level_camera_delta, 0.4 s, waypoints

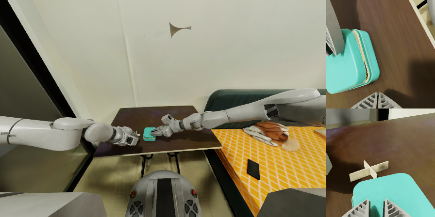R -74 515 488, -81 54 24, 29 0 96, 15. L -173 513 429, 25 79 55, -32 61 -72, 0. Base. Camera 580, 1 52 85, 100 -1 0

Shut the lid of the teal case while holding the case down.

R499501500500500501499 B500500500
